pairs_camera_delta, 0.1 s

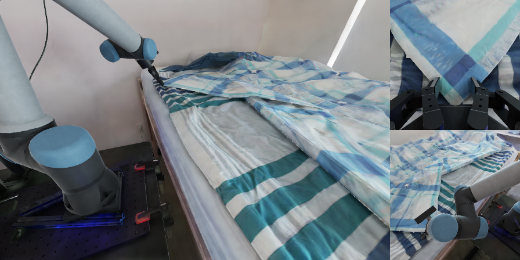R -192 -270 826, 46 62 64, 35 53 -77, 46. Camera 466, 1 -82 -57

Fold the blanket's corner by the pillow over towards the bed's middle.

position x=+0 y=+0 z=+0 rotation rx=+0.1 ry=+0.0 rz=+0.0 grip=-40
